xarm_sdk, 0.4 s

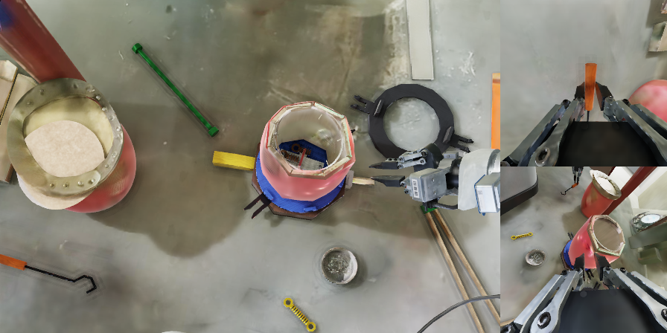R 385 -131 298, 4 74 -68, 80 38 46, 19. L 123 580 40, 26 -6 -96, 96 -10 27, 19. Camera 133 39 1247, 23 4 -97, 18 -98 0
right.set_servo_cartesian([384.8, -131.2, 298.0, 145.6, -35.1, 136.6])
right.set_gripper_position(163)
left.set_servo_cartesian([123.2, 580.5, 40.4, 164.4, 1.7, 83.6])
left.set_gripper_position(157)

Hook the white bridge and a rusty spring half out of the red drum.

right.set_servo_cartesian([377.9, -138.8, 296.9, 146.9, -36.2, 136.4])
right.set_gripper_position(151)
left.set_servo_cartesian([122.1, 580.9, 56.2, 164.6, 0.9, 82.4])
left.set_gripper_position(0)
